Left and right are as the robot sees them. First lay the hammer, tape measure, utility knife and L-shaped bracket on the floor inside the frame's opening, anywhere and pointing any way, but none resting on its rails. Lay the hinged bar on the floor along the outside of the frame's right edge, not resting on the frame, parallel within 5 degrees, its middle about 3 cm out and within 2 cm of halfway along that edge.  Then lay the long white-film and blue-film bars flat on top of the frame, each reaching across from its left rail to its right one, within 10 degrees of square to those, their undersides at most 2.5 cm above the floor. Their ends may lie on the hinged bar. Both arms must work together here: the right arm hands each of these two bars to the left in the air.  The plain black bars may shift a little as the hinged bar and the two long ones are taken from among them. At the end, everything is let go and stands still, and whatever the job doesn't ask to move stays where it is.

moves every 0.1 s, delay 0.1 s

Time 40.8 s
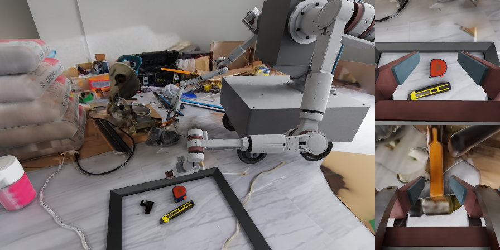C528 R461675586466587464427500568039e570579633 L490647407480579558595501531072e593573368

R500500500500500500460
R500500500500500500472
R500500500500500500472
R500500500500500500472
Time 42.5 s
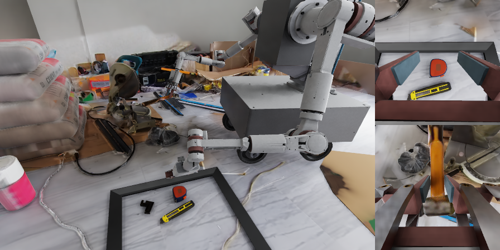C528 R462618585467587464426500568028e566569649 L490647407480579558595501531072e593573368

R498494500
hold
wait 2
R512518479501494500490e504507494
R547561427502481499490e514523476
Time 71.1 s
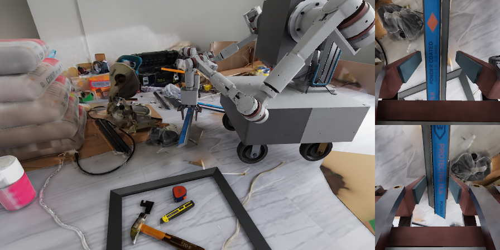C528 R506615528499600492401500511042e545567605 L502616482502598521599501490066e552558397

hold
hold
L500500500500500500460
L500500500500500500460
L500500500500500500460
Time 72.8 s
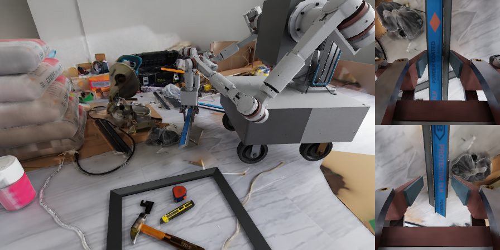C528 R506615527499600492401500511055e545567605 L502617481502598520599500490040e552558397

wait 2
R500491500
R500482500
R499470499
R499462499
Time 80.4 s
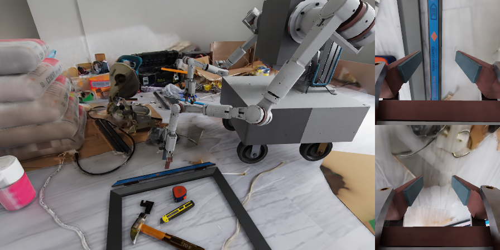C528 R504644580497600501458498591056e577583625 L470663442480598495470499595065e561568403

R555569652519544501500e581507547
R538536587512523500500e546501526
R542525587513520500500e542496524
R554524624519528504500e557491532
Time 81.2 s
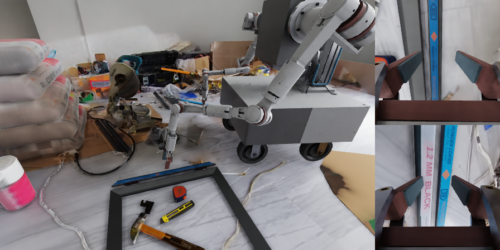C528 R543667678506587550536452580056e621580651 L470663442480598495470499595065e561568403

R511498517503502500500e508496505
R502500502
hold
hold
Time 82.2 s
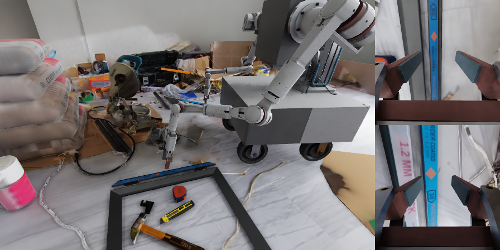C528 R544668678504592540538462584056e628580649 L470663442480598495470499595065e561568403

R498504488483500506500e513507478
R500502495484501507500e514507477
R502500502486502509500e514506477
R505498507489503509500e515504479
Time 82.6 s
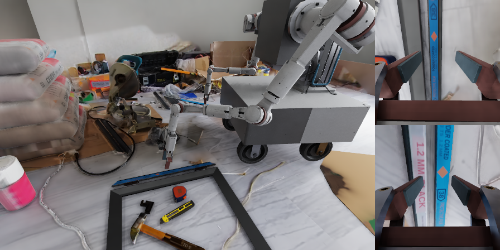C528 R544669675492599514541490591056e634583640 L470663442480598495470499595065e561568403

R508497511492503508500e512503483
R508498510495502506500e510502487
R507499507498501503500e506501492
R503500502e503500497
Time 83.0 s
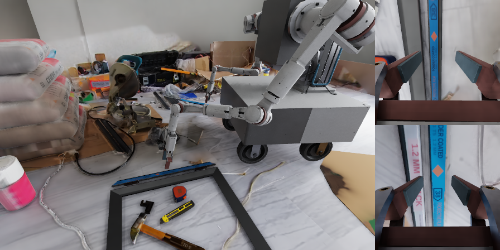C528 R547668679486599508543499590056e637584635 L470663442480598495470499595065e561568403

hold
hold
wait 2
R500506500
R500512500
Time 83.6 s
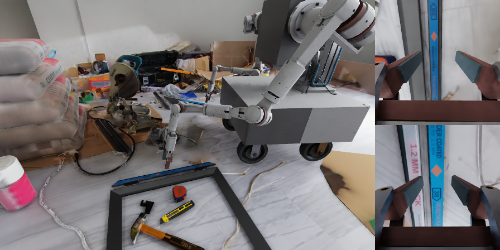C528 R546669679485598508544499590056e638584634 L470663442480598495470499595065e561568403

R501514500499500500500
R501508500
R501508500
R500512500
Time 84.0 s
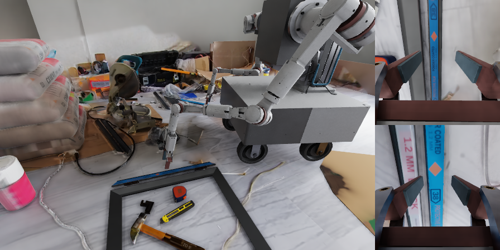C528 R547673679485599508544500590056e637585634 L470663442480598495470499595065e561568403

R500514499
R500508499
R501503499500500500460
R500501500500500500460
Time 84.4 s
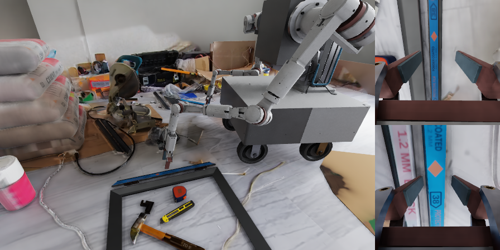C528 R547677679485599507544500590046e637585633 L470663442480598495470499595065e561568403

R500500500500500500460
R501500500500500500462
R501500500500500500462
R500500500500500500462
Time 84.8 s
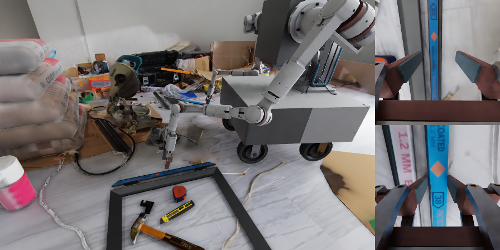C528 R547677679485599507544500590038e637585633 L470663442480598495470499595065e561568403

R506500499
R512499498
R512499497
R513500497
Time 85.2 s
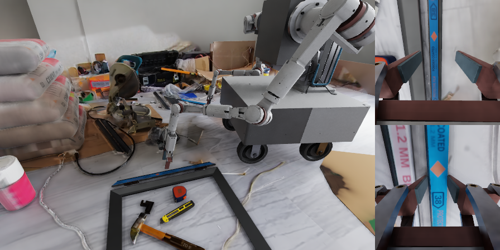C528 R551677678485599508544500590038e640584632 L470663442480598495470499595065e561568403

R514500497
R513499498
R507487499
R501475500
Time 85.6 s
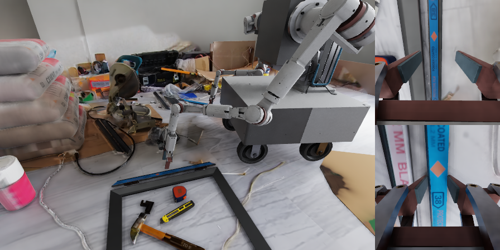C528 R556675676486599507543500590038e645583632 L470663442480598495470499595065e561568403

R500461501
R500450501
R499447501
R500448502
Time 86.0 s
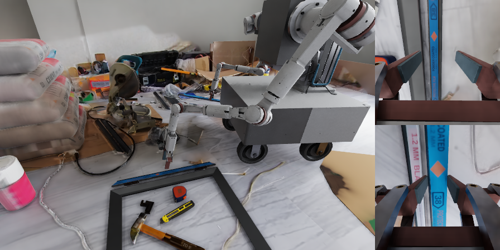C528 R555656676485599507543500590038e647581635 L470663442480598495470499595065e561568403

R499458502
R499468502
R499483501
R500496501
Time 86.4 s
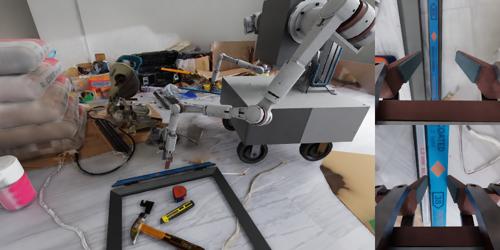C528 R555642677485599507543500590038e647579639 L470663442480598495470499595065e561568403

hold
hold
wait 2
L500499501500501499500e499499501
L500496505500504499500e498498501
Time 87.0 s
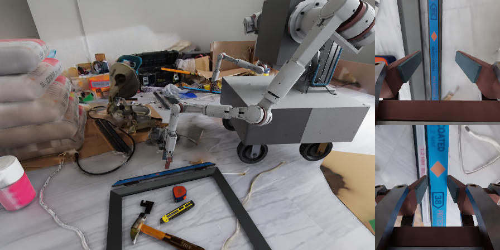C528 R555642677485599507543500590038e647579639 L470663442482598495471500596065e560568403

L500492512500508500500e497498500
L500489516501512499500e496496500
L500485521501516499500e494495500
L500480525501519500500e493494500
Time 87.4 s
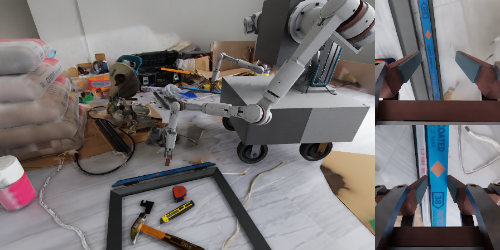C528 R555642677485599507543500590038e647579639 L471658450482598500491499600065e559566403

L502478528501522500500e493493500
L504476531501524499500e492492500
L506474532501527499500e491491501
L508472534501529500500e491491499
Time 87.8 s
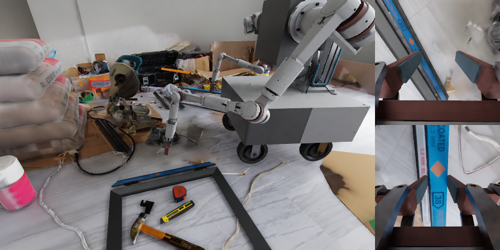C528 R555642677485599507543500590038e647579639 L473649461484598507525498597065e556564403

L512472534501529501500e491491499
L515472533501530501500e492491499
L517472533502532501500e491490500
L519473531502532501500e491490499
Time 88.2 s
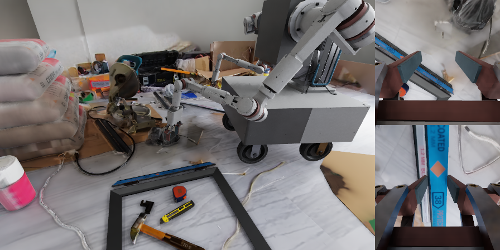C528 R555642677485599507543500590038e647579639 L480637476488598516567496574065e552560403

L522474529501531501500e491490500
L523475527501530502500e492490500
L523477523501529502500e493491499
L524479520501528502500e493491500
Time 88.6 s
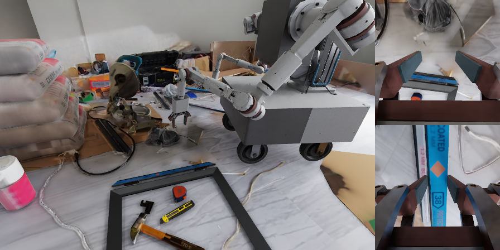C528 R555642677485599507543500590038e647579639 L490626488495598521593498536065e549556403

L522481517501525502500e494492500
L520483514501522501500e495493500
L518486511501519501500e495494500
L515489508501516501500e496495499
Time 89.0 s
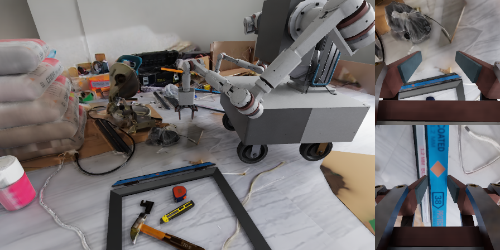C528 R555642677485599507543500590038e647579639 L499619494500597524600500502065e547553403

L510493505501511501500e497496499
L505496503500506500500e498498500
L502498501e499499501
hold
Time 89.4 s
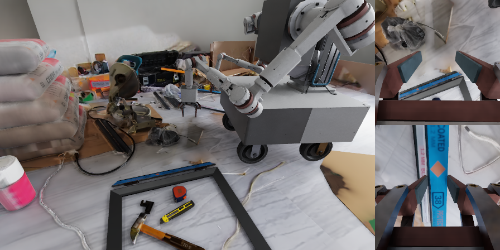C528 R555642677485599507543500590038e647579639 L502617495502597524600500490065e546552402

hold
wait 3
R497501496e499501499
R489504485498497501490e494504497
R479508468495493502490e489507494
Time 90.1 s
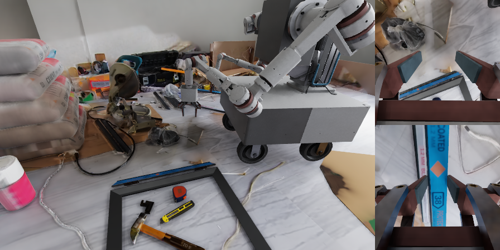C528 R552643673484599505541502591038e644581638 L502617495502597524599500490065e546551403

R469510452493490502490e482510492
R461511437492487502490e476512490
R455509423491484504490e470513488
R451506411489481504490e466514486
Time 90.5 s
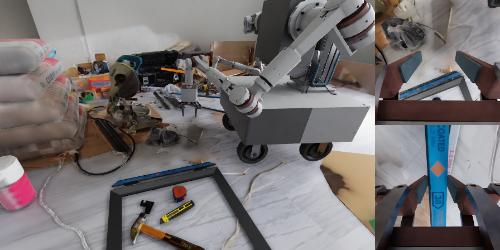C528 R538647649481598491525514596038e635584635 L502617495502597524599500490065e546551403

R450501402489479504490e459513485
R451495395490477505490e456512484
R455489389491474506490e453510483
R460483387493472507490e448507482
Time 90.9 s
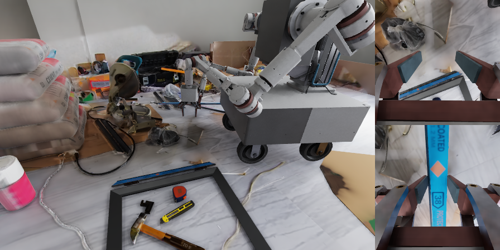C528 R515644597482593467484531594038e614589627 L502617495502597524599500490065e546551403

R469480389494471506490e446504482
R476477393496470506490e443500482
R482475400498470507490e442496483
R489476409500471508490e443492484
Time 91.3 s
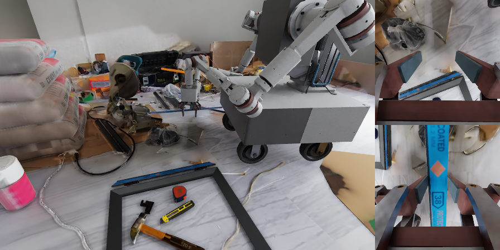C528 R507636557490589456447533578038e594589620 L502617495502597524599500490065e546551403

R495479421503472508490e444488484
R499483432505472507490e444484484
R501487444507473507490e446480486
R501491457508476507490e450478488
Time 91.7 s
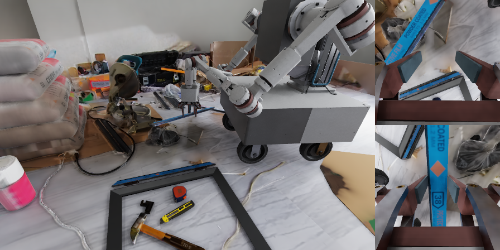C528 R507629527499591459417522551038e572583614 L502617495502597524599500490065e546551403

R501495469509478507490e456477489
R498497478510481507490e459476490
R497500486510484506490e464476491
R495501493509486505490e470478492
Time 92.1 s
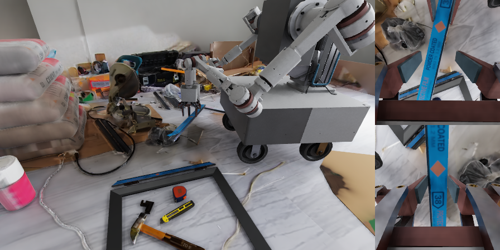C528 R507628516500596473403507524038e553573609 L502617495502597524599500490065e546551403

R494501498509488505490e475480493
R494501501508491504490e480483495
R495501501505494503490e486488497
R497501501503497502490e493493499
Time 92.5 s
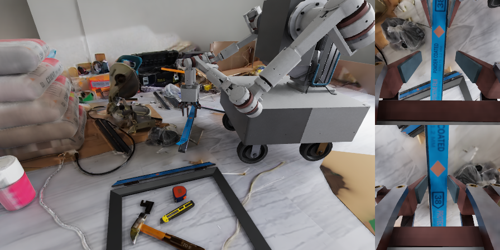C528 R505628516498598482401500513038e545567607 L502617495502597524599500490065e546551403

Re497498499
hold
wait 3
R499490500498499500490
R499480500497498499490
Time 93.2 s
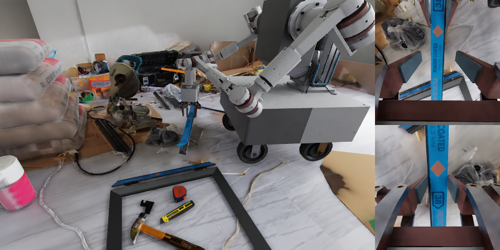C528 R505626515498598482401500511038e544566606 L502617495502597524599500490065e546551403

R499478500
R499479500e501501495
R500480500e502502493
R500480499
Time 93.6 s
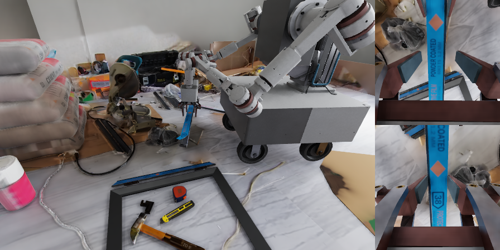C528 R504617516498598481401500511038e542564606 L502617495502597524599500490065e546551403

R500489499
R499497500
hold
hold
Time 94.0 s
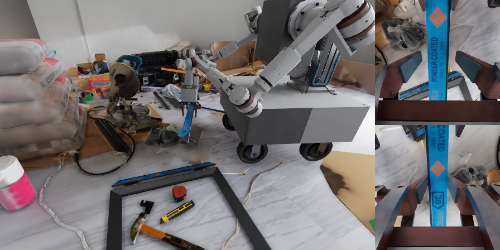C528 R504615516499598481401501510038e542564605 L502617495502597524599500490065e546551403

L500500500500500500460
L500500500500500500460
L500500500500500500460
L500500500500500500464
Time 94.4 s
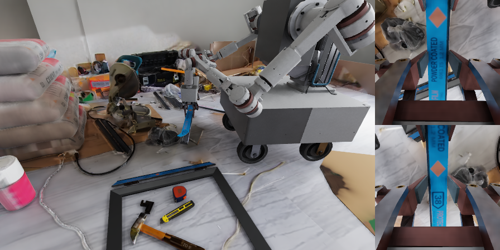C528 R504615516499598481401501511038e542564605 L502617495502597524599500490038e546551403

L500500500500500500464
L500500500500500500464
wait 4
R500500499499500500517
R500500499499500500517
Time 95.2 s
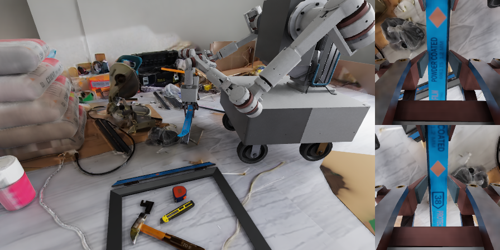C528 R504615516499598480401501511038e542564605 L502617495503597524599500490038e546551403

R500500500500500500515
R500500500500500500505
hold
hold
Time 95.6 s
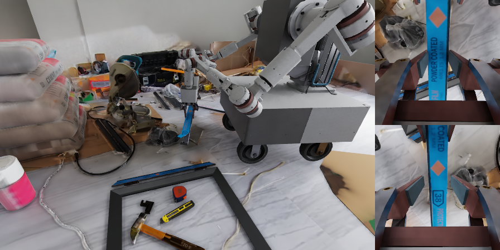C528 R504614515499598480401501511053e542564605 L502618495503597523600500490038e546551403

hold
R500491500
R500482500
R499470500500500501505
R499462500500500501505
R499467498500500500507e496495486
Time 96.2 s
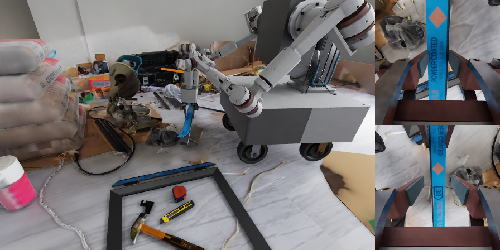C528 R504603516498598480401500511056e539561604 L502618495503597523600500490038e546551403

R499475498500500500505e500500485
R500487497
R500498499
hold
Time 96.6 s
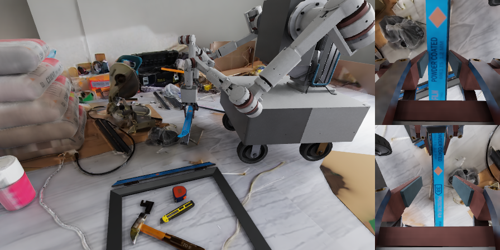C528 R504596515499598480401501511059e538560600 L502618495503597523600500490038e546552402

hold
L500505496501499500490e503503494
L501517483502497499490e509507481
L504534465502495498490e517511465
L508548446502492497490e526513451
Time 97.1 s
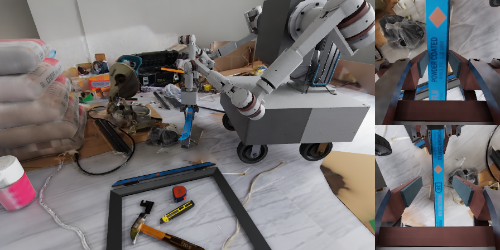C528 R504596515499598480401501511059e538560600 L502624489502596526600499494038e551554393

L513558429502490497490e536512438
L521563414501489497490e544507430
L529563402500488497490e551499426
L537559393499488498490e556490425
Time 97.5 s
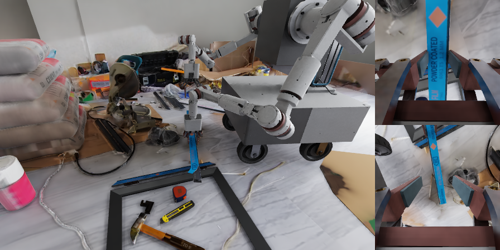C528 R504596515499598480401501511059e538560600 L510649456501595531599496510038e567555367

L544550388498489499490e558479428
L548539388497490499490e556469434
L548527393496491500490e550461443
L547516401495493501490e543456452
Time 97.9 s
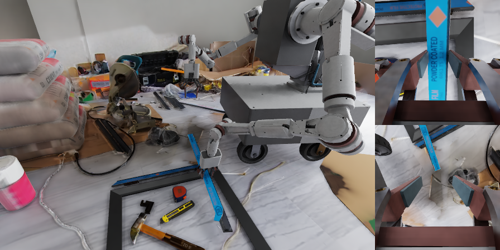C528 R504596515499598480401501511059e538560600 L528666411496596529597497525038e589545341

L543508413495495501490e535456462
L536502430495497500490e526461473
L527498451496498500490e517470482
L515497470e509480490
